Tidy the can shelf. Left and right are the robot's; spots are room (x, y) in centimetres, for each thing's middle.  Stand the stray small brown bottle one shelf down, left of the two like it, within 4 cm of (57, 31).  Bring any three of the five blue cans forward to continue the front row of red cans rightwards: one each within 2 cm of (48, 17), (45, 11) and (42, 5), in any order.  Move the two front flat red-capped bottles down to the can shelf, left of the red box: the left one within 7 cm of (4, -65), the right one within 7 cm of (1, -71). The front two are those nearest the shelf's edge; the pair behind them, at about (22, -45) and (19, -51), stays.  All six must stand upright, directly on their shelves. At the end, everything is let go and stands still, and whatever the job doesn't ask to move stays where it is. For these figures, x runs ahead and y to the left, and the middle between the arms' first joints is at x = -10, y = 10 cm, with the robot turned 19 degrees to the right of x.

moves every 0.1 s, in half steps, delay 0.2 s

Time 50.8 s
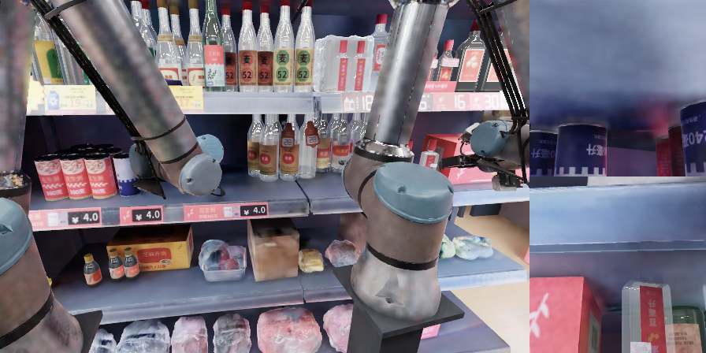C519 R647560447494542590400500494088 L415564452433535565430500428071

L474504592500524500500
L463504591500524500500
L459500581500522500500
L459498571500520502500
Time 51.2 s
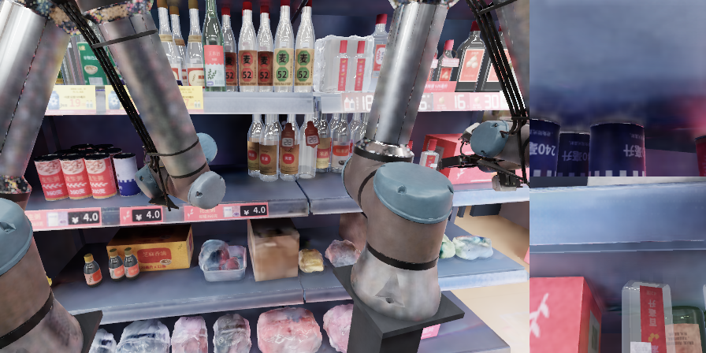C519 R647560447494542590400500494088 L415565463440536571424500435071

L468498550500514502500
L479498532500508502500
L489500517
L495500507
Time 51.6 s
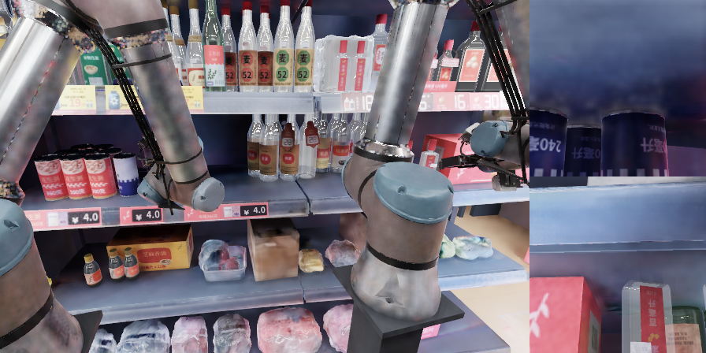C519 R647560447494542590400500494088 L410565472446536576419500442071

L499500504
hold
hold
hold
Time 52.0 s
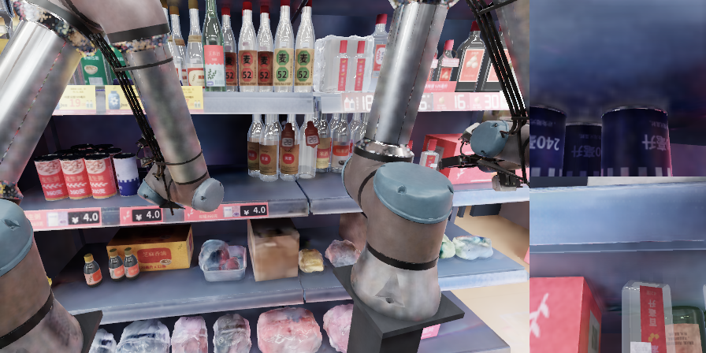C519 R647560447494542590400500494088 L409565473446535577418499443071

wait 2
L490494509504496501500
L478486519507492505500
L463482535509490504500
L452482548507490505500
L451486552505494503500
L452492552
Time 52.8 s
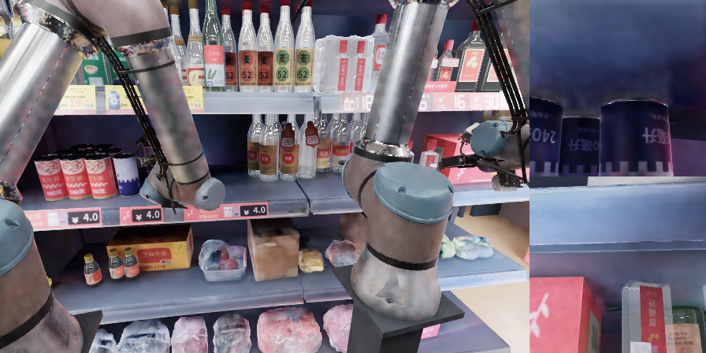C519 R647560447494542590400500494088 L407564475444533576419500441071

L463496543
L473498533
L483498522500500500460
L489498515500500500460
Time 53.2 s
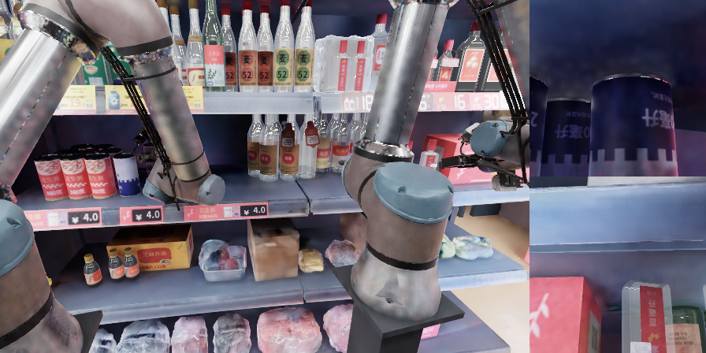C519 R647560447494542590400500494088 L402563481442531575421500439071

L494498508500500500460
L497500505
L498500502500500500460
L498500500500500500460
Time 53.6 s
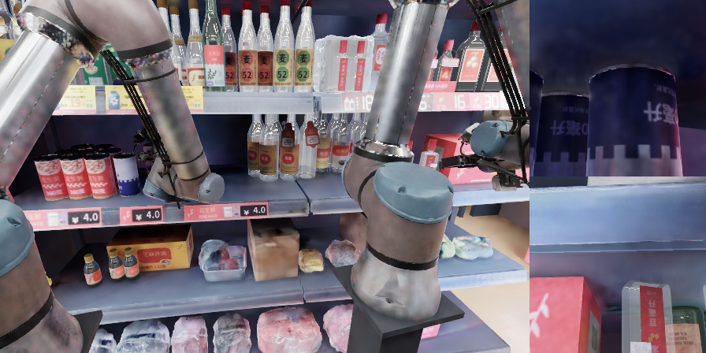C519 R647560447494542590400500494088 L400563484442531575421500439060

L498494500500500500460
L498488500
L500480500
L500472500
L500476500
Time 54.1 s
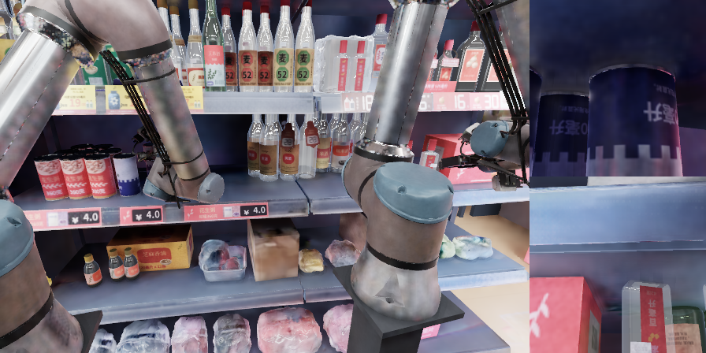C519 R647560447494542590400500494088 L400562484442531575421500439060

L500482500
L500490498
L500494498
L500496498
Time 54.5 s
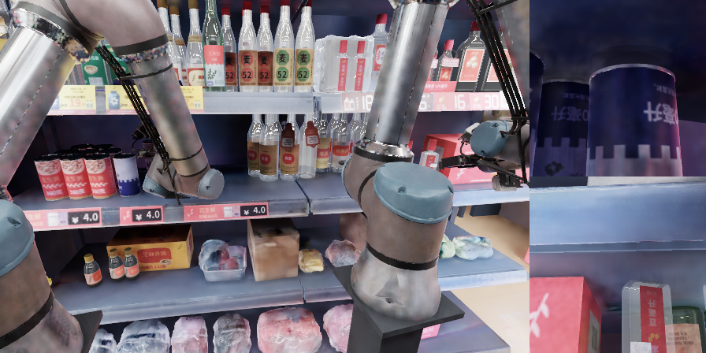C519 R647560447494542590400500494088 L400560484442531576421500439060

hold
hold
hold
hold
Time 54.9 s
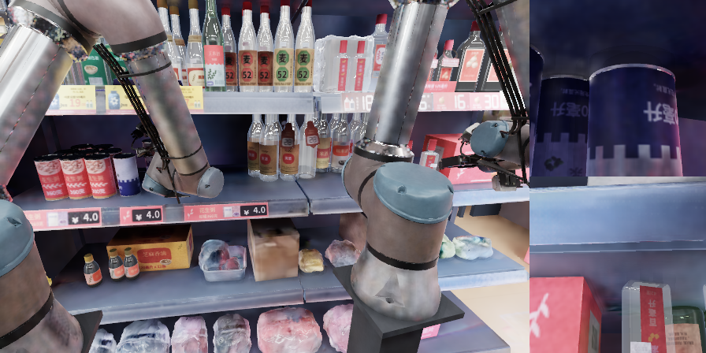C519 R647560447494542590400500494088 L400559484442531575421500439060

hold
L509498488502498502490
L519496477
L539494448505496503490
L557490425505494503490
L571492398505494503490
L581492379503494503490
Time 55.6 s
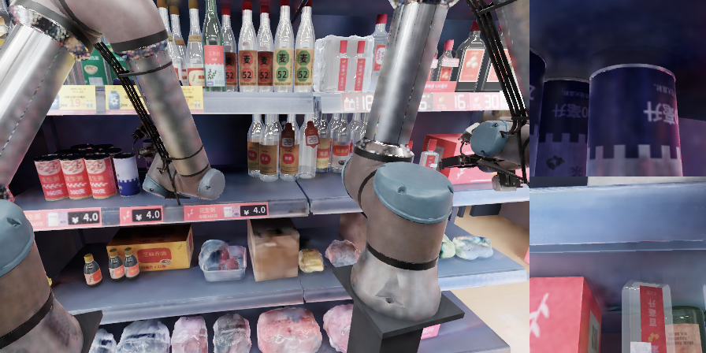C519 R647560447494542590400500494088 L402559481441530575421500438060

L578494375500494502490
L572494377500494500490
L558496394500490498490
L547498409500488498490
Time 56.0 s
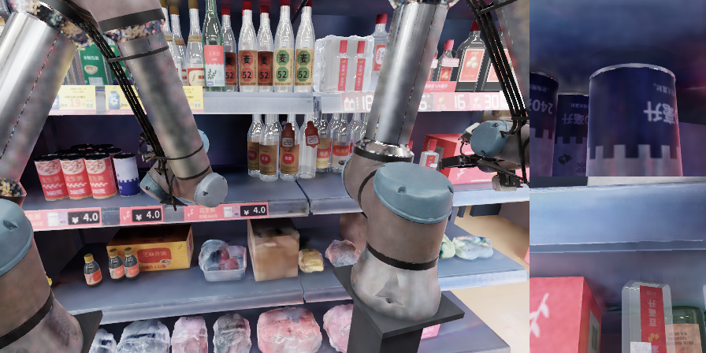C519 R647560447494542590400500494088 L411558468439529574423500436060

L533500429500484498490
L524500443500482500490
L514500454500480500490
L507498459500478500490
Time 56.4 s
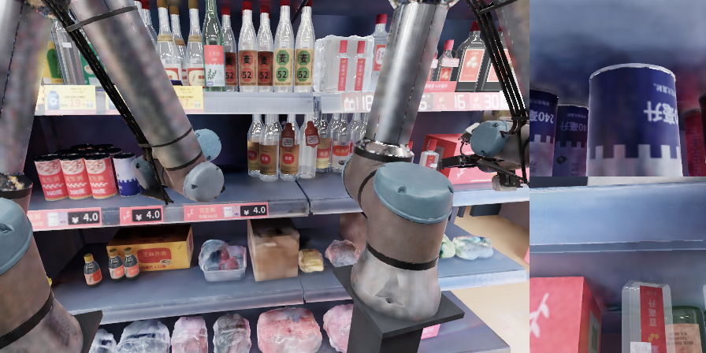C519 R647560447494542590400500494088 L417558457436530570426500433060

L498498466500478500490
L492500467500476500490
L475500465500476500490
L461502464500474500490
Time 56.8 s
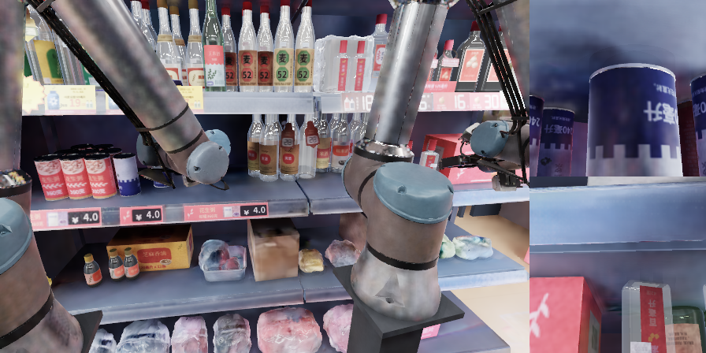C519 R647560447494542590400500494088 L418558451430530565432500426060

L458512471500478500490
L458522479500482498490
L468526487500488498490
L480528492500492498490
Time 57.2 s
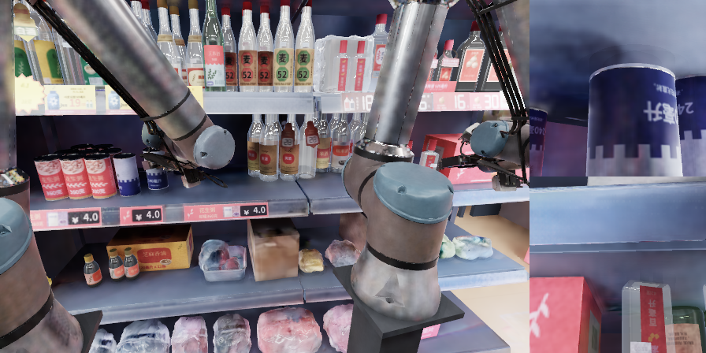C519 R647560447494542590400500494088 L415559447424530557440500420060

L489522496
L493516497
L498510500
L498506500
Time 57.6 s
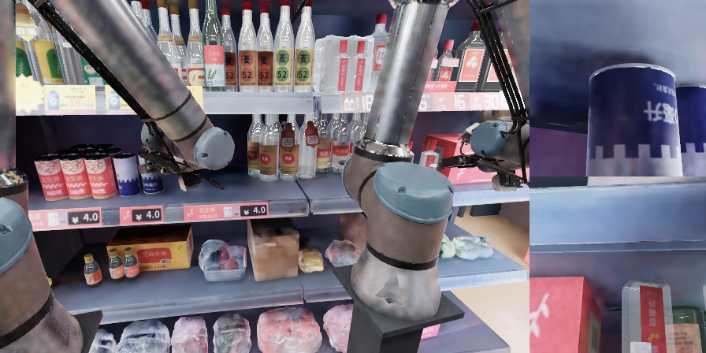C519 R647560447494542590400500494088 L412561446422531554443500418060

L498504500
hold
hold
hold
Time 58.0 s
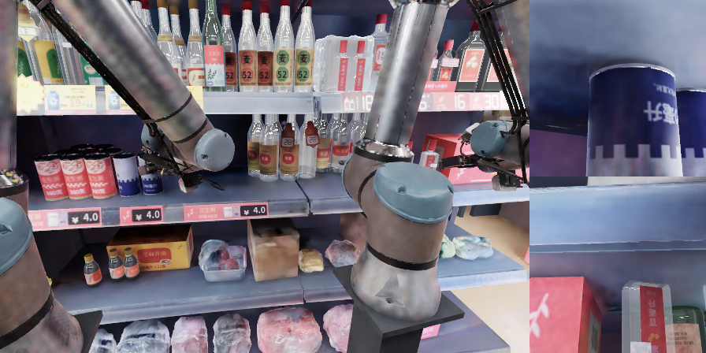C519 R647560447494542590400500494088 L411562446422531554443500418060

hold
hold
hold
L502500500500500500514
L502502500500500500511
